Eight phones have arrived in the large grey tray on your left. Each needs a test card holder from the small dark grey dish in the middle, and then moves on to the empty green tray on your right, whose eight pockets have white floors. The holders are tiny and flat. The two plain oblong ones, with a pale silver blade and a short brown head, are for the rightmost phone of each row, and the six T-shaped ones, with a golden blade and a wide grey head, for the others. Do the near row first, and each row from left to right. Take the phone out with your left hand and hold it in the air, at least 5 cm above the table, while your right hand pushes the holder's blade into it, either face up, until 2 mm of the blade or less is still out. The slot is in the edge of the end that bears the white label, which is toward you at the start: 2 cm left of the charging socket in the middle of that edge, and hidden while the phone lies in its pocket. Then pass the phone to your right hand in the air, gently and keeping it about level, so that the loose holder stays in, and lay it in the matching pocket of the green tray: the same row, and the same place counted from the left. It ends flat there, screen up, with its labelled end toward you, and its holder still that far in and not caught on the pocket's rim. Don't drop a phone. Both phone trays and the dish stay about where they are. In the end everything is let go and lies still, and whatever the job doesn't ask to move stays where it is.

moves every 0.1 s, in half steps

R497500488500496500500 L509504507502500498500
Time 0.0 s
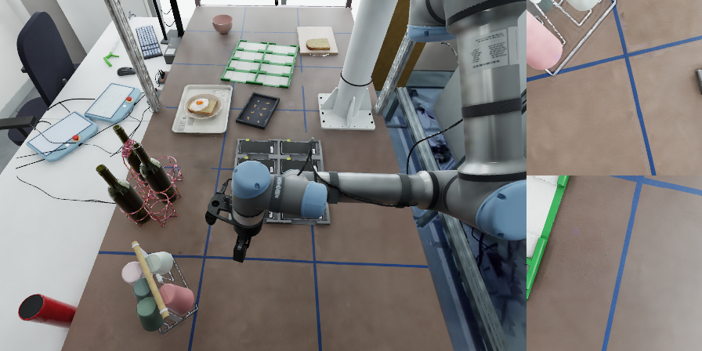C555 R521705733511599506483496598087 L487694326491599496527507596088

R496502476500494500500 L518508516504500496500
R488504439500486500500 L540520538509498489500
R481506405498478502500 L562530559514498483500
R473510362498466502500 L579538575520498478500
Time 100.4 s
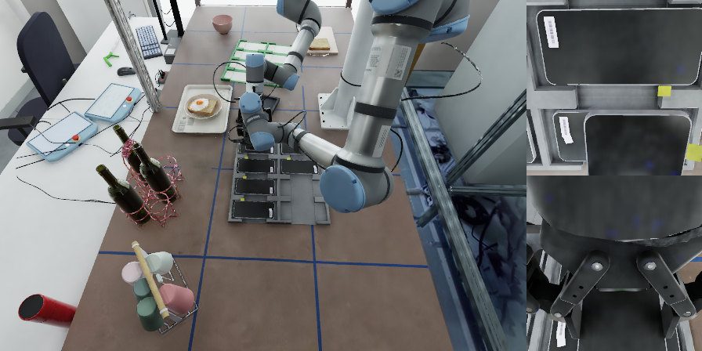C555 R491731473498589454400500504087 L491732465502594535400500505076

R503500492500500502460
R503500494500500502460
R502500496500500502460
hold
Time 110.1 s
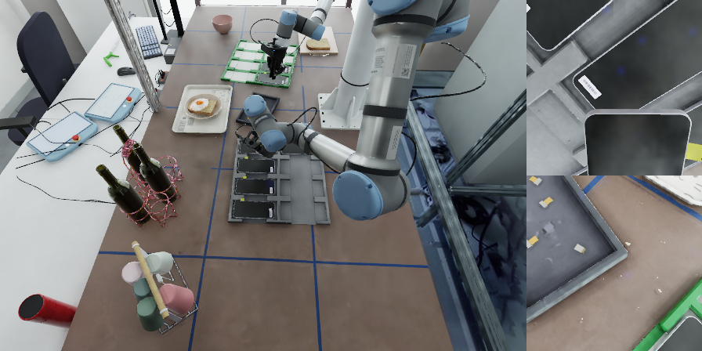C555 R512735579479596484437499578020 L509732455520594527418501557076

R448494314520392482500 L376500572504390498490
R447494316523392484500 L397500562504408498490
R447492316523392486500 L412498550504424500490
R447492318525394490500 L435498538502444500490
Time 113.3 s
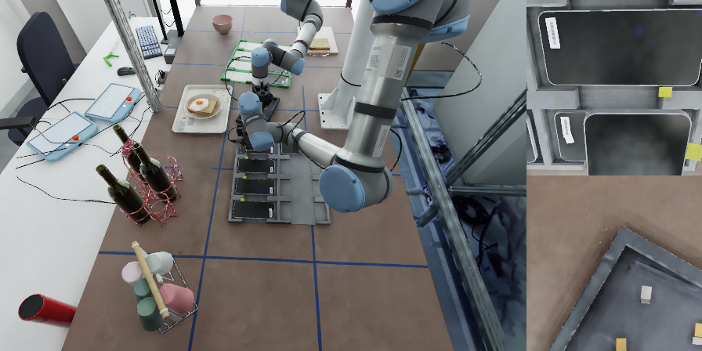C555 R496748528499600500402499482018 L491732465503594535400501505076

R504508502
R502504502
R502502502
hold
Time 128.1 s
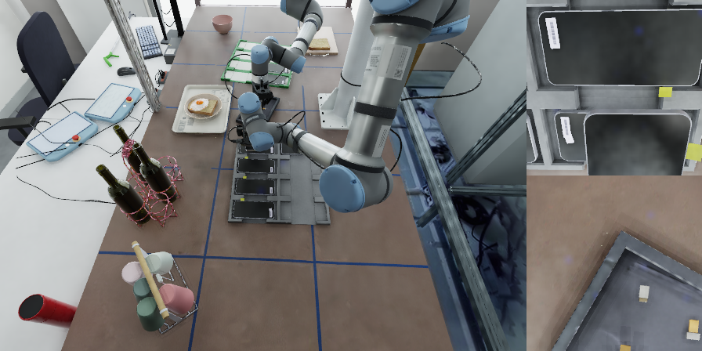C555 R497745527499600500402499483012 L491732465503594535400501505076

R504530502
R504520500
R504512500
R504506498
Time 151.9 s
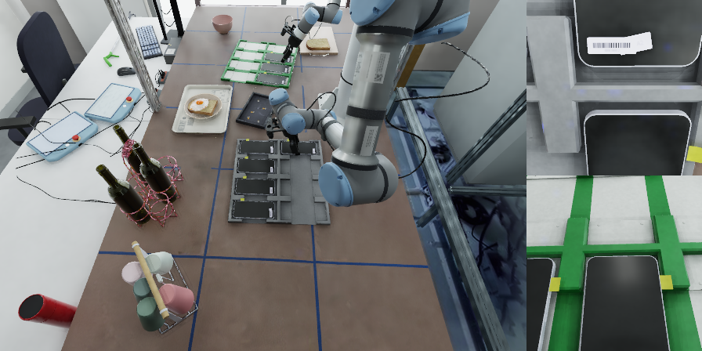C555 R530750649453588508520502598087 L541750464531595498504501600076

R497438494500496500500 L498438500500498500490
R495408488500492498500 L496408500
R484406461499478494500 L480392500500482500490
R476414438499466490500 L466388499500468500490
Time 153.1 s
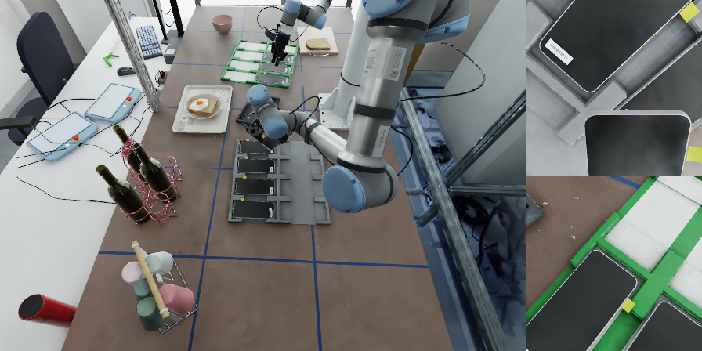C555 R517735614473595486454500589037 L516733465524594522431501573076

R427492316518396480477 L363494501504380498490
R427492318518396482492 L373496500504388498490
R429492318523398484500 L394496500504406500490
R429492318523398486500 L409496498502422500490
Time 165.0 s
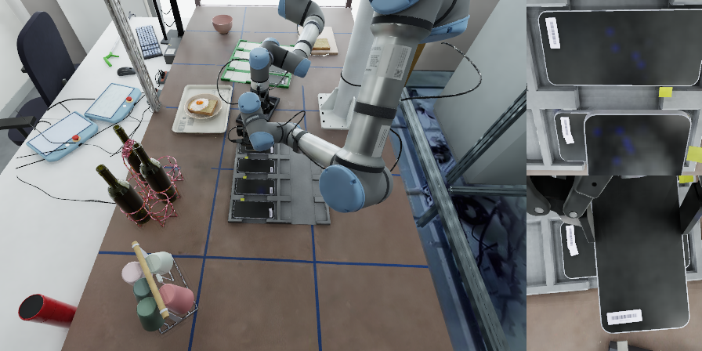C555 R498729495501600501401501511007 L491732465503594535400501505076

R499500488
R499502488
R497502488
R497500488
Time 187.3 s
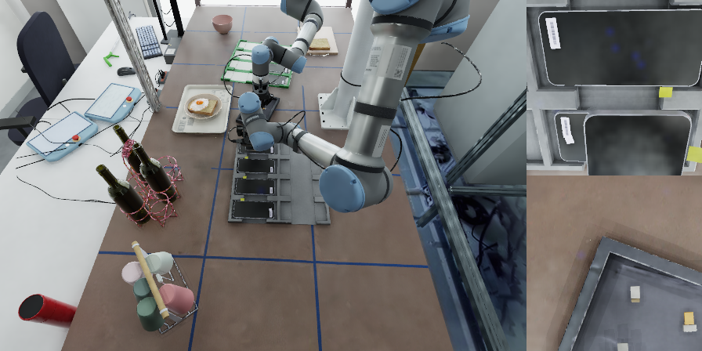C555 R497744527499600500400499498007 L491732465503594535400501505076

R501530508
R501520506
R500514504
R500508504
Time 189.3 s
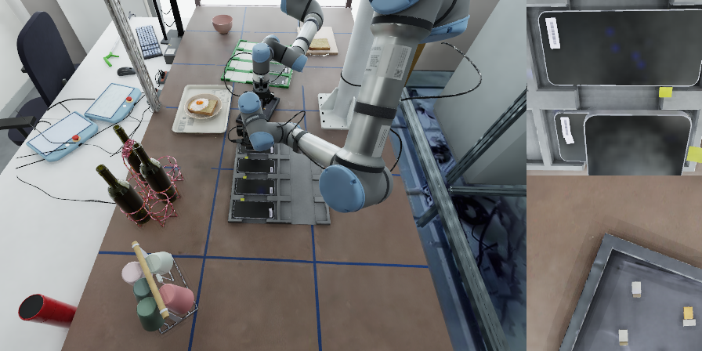C555 R497743528499600500400499498016 L491732465503594535400501505076

hold
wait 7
R500514500500498500500
R500526498500494500500
R500534498
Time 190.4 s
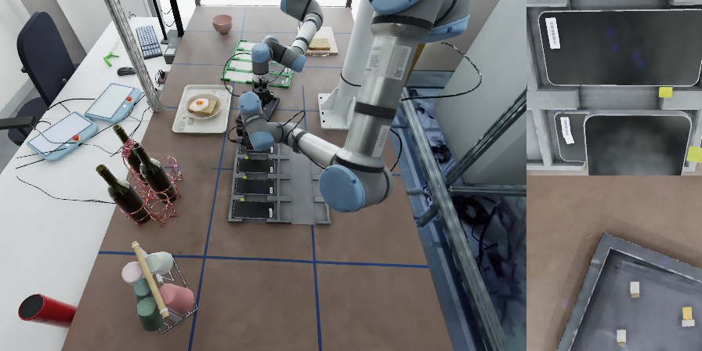C555 R497744528499600500400499497016 L491732465503594535400501505076

R502540498
R504534498
R502528498
R502518500
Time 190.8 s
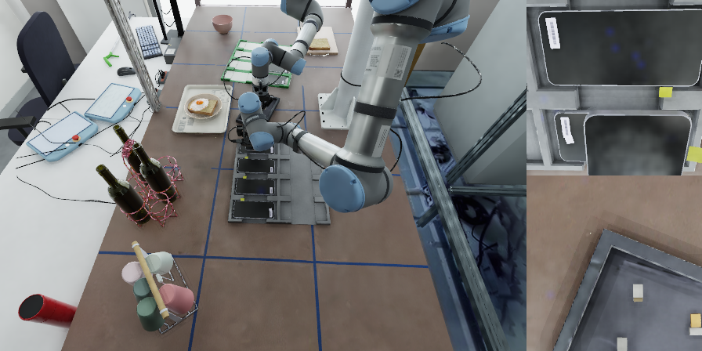C555 R497748528499600500400499496016 L491732465503594535400501505076

R502510500
R502506500
R502504500
hold
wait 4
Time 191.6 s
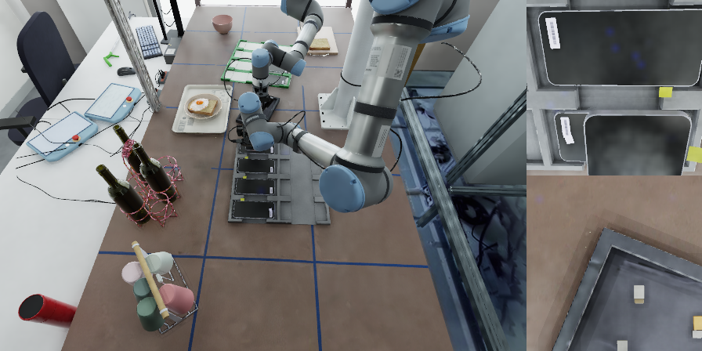C555 R497749527499600500400499495016 L491732465503594535400501505076

R502500500500500500491
R502500500500500500491
R502500500500500500491
hold
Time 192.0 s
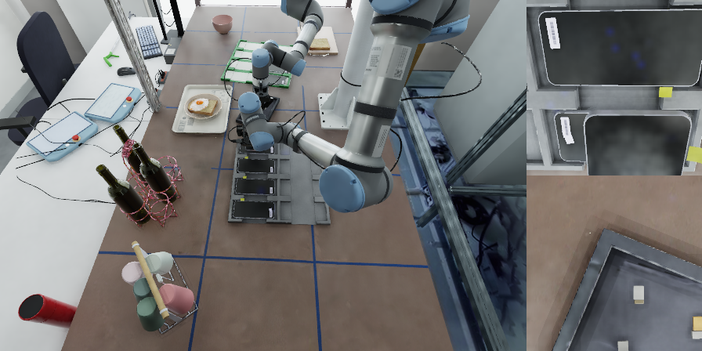C555 R497749527499600500400499495008 L491732465503594535400501505076

R502498502
hold
hold
hold
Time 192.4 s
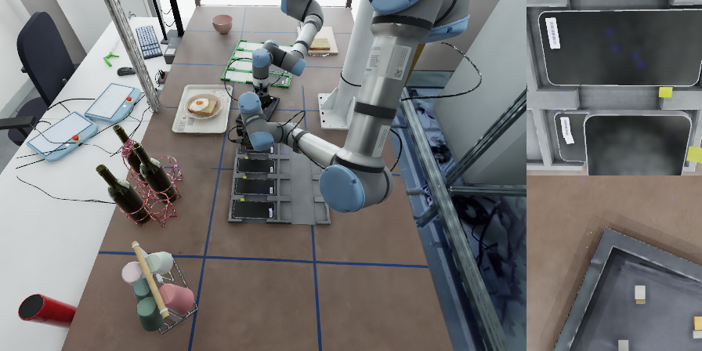C555 R497749527499600500400499495007 L491732465503594535400501505076

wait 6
R498490500
R498480500
R499456490
R498434480
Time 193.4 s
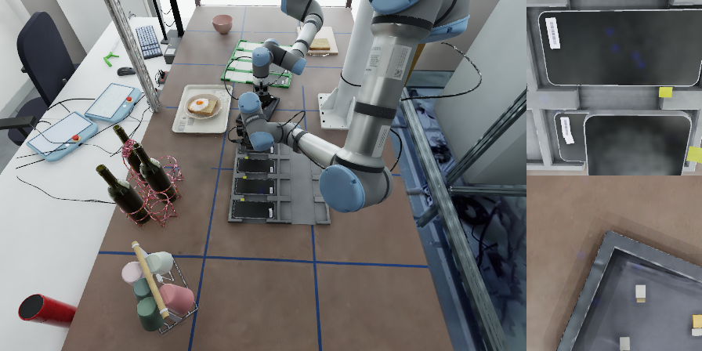C555 R497747527499600500400499495007 L491732465503594535400501505076

R499422444500506500500
R499414408500508500500
R499416380500512500500
R501420361500512500500
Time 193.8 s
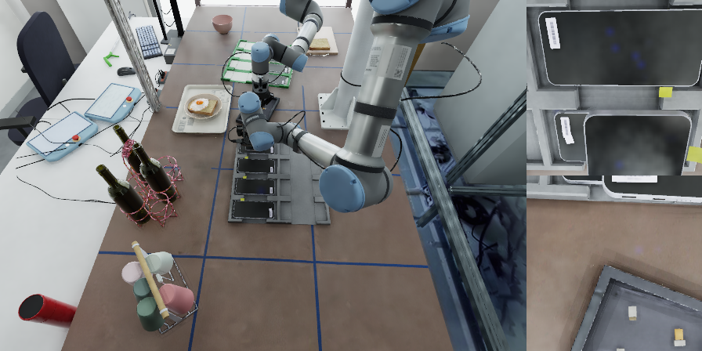C555 R497737518499600500400499498007 L491732465503594535400501505076

R504436369500512500500
R503446381500510500500
R501462407500506500500
R501476430
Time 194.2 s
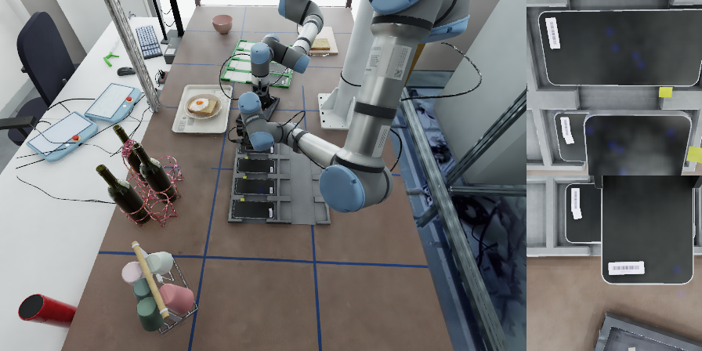C555 R497730504500600500400500503007 L491732465503594535400501505076

R499486450
R501494464
R499496472
R500498476
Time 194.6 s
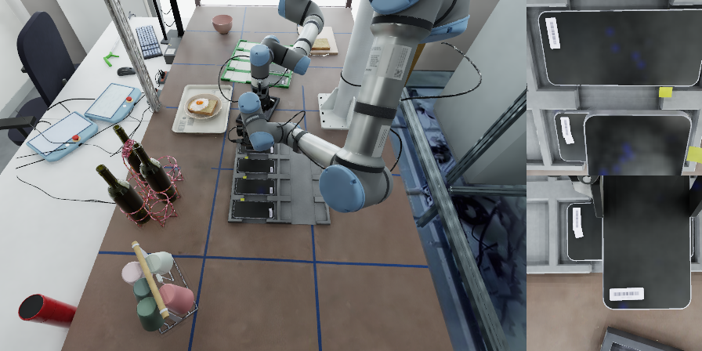C555 R498729499500600500400500503007 L491732465503594535400501505076

R498500482
R499500488
R499500492
R499500494
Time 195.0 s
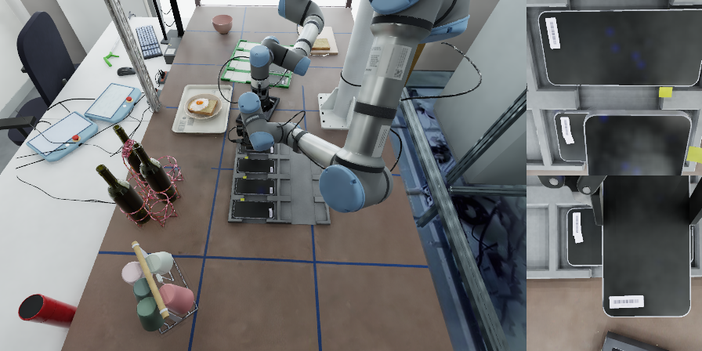C555 R497729498500600500400500503007 L491732465503594535400501505076

R500500496
hold
hold
hold
hold
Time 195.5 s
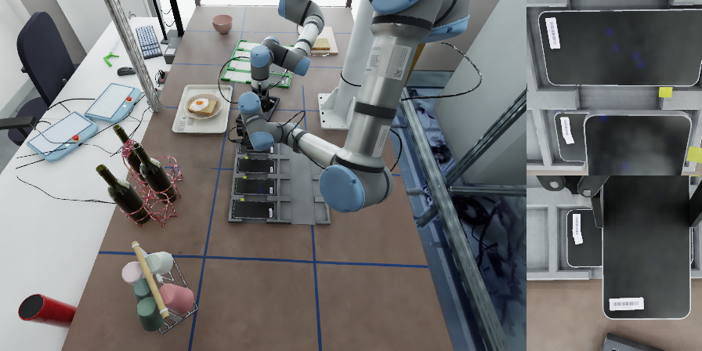C555 R497729497500600500400500503007 L491732465503594535400501505076

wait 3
R501500512500502500507
R502500522500502500507
R501506552500500500507
R502516582502496500507
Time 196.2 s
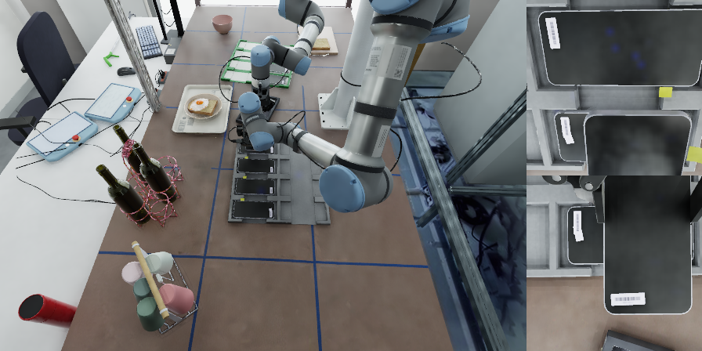C555 R498729499500600500400500503013 L491732465503594535400501505076

R498528611500494500500
R496536629500490500500
R497542637500490500500
R497546639500488500500
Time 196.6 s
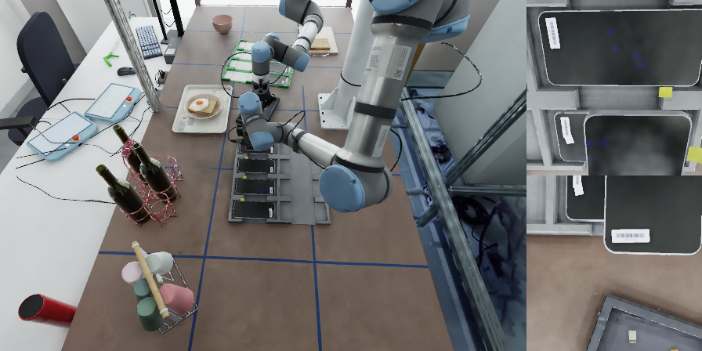C555 R498733513499600500400499500014 L491732465503594535400501505076

R497550617500490500500
R497556597500492500500
R498552564
R498546540
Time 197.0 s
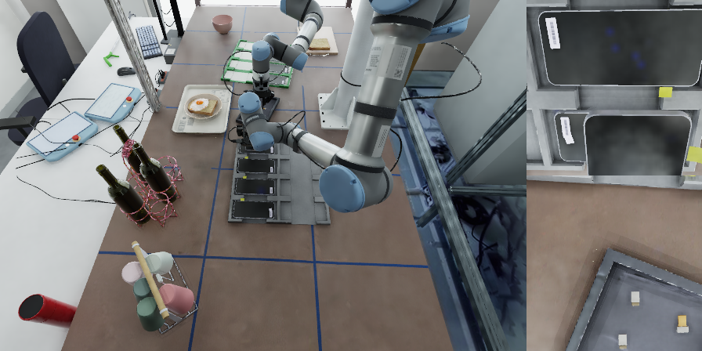C555 R498739525499600500400499496014 L491732465503594535400501505076

R498532522
R497520514
R499512510
R499508506
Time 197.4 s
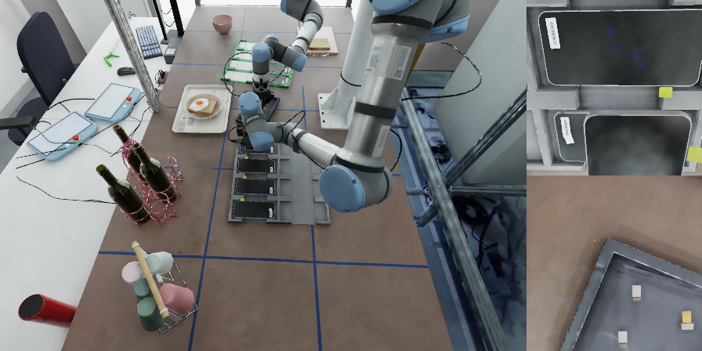C555 R497742527499600500400499495014 L491732465503594535400501505076

R499504506
R500504504
R500502504
hold
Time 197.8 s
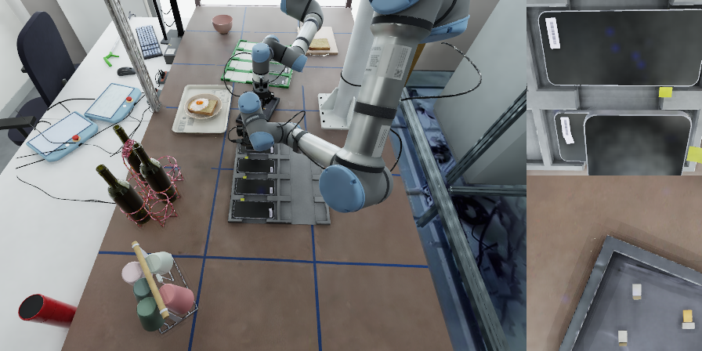C555 R497743527499600500400499495014 L491732465503594535400501505076

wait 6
R500512498500498500500
R498526498
R498534498500496500500
R500540496
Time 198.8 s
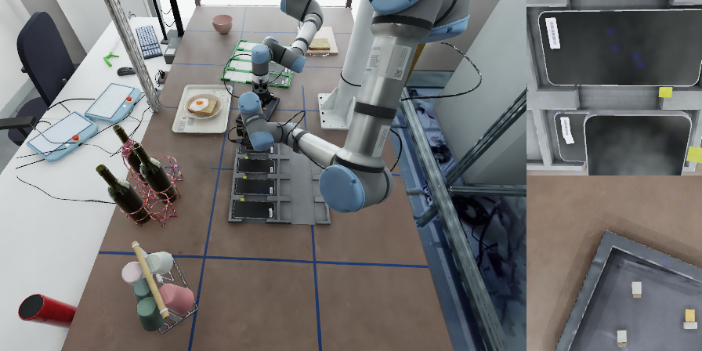C555 R497745528499600500400499495014 L491732465503594535400501505076

R502532496
R503526494
R504518496
R502510496
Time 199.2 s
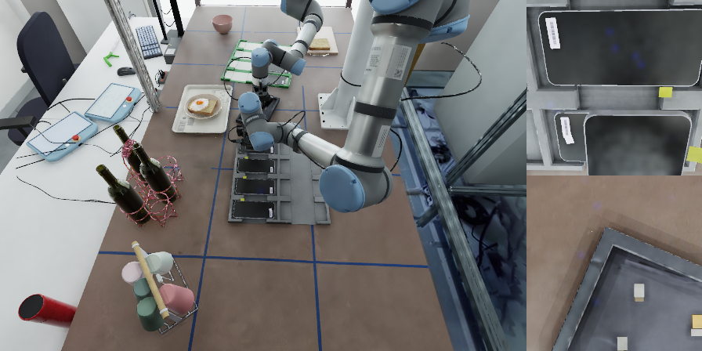C555 R497748528500600500400500494014 L491732465503594535400501505076

R502506496
R502504496
R502502496
R502502496
hold
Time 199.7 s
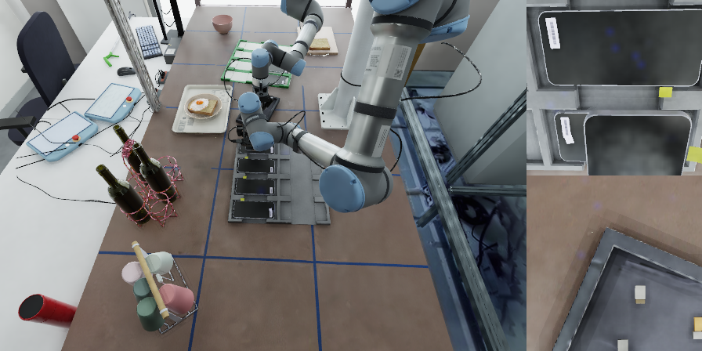C555 R497749527499600500400499494014 L491732465503594535400501505076

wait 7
R502500498
hold
hold
hold
hold
R502500500498500500493
R502500500498500500493
R502500500498500500493
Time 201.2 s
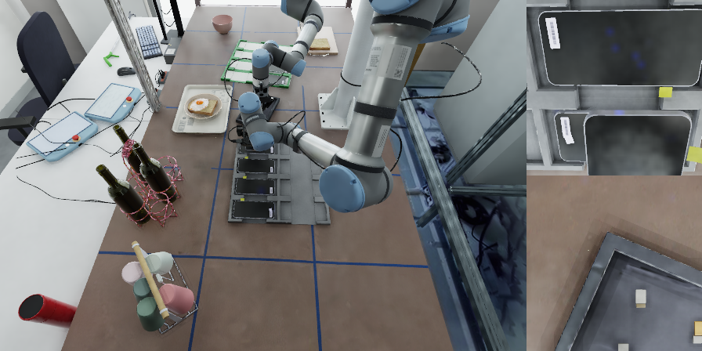C555 R497749526499600500400499494011 L491732465503594535400501505076

hold
R500500504
hold
hold
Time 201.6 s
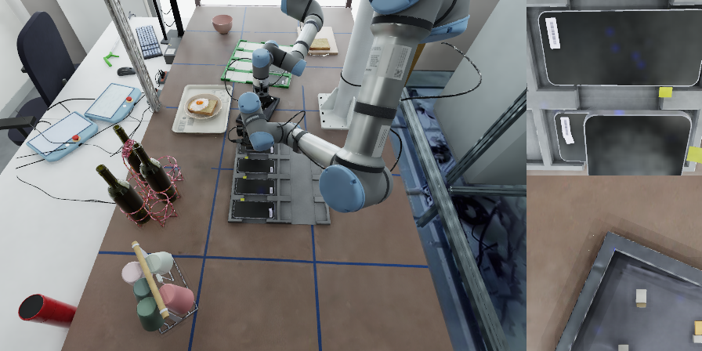C555 R497749527499600499400499494007 L491732465503594535400501505076

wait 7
R498490500
R498480500
R499456490
R500430478500502500500
R501420442500506500500
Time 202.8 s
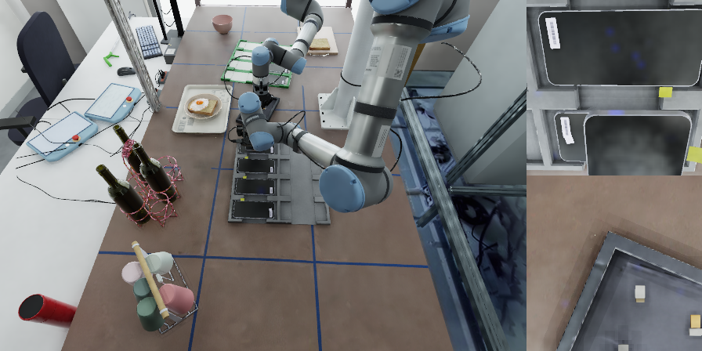C555 R497745527499600500400499494007 L491732465503594535400501505076

R501412403500510500500
R500414375500512500500
R503418359500514500500
R506432367502514500500
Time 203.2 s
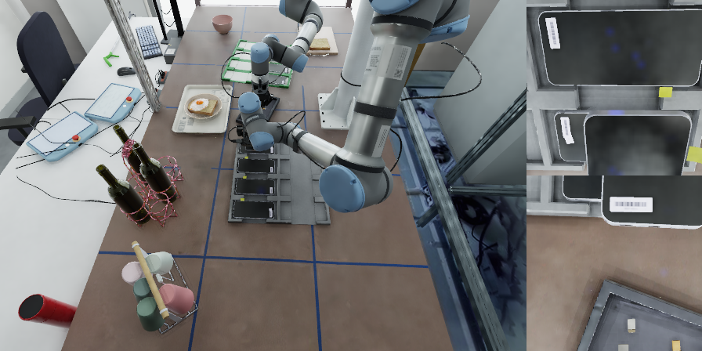C555 R497735514500600500400500499007 L491732465503594535400501505076

R505442377502512500500
R503460405500508500500
R501474428
R501486448
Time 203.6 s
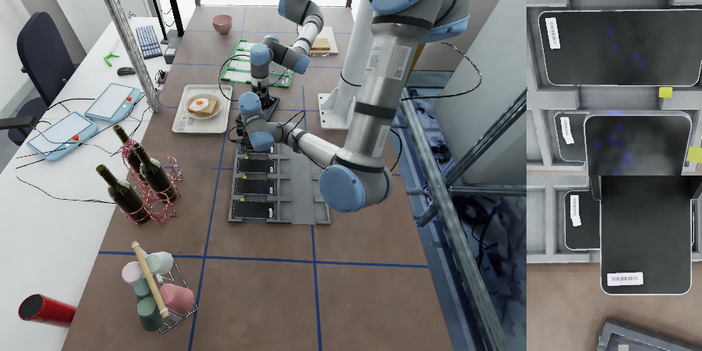C555 R497730502500600501400500503007 L491732465503594535400501505076

R500492460
R501496468
R501496472
R502498480
